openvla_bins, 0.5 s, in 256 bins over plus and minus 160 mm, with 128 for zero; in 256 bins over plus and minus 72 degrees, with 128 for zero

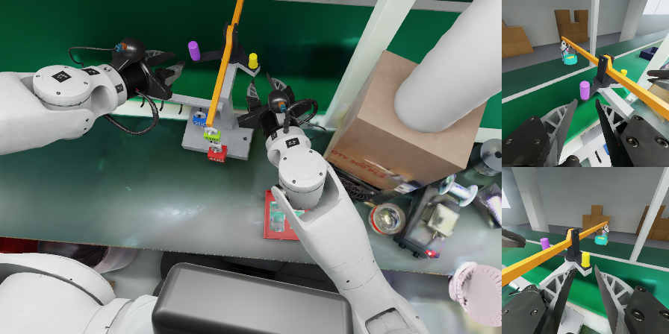R 22 -185 703, -26 -81 53, 96 -26 7, 36. L -160 -229 703, 54 -50 68, 78 61 -17, 36. Camera 907, 0 -28 -96

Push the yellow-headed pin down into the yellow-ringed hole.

128 132 124 128 128 128 112 118 137 116 128 128 128 112
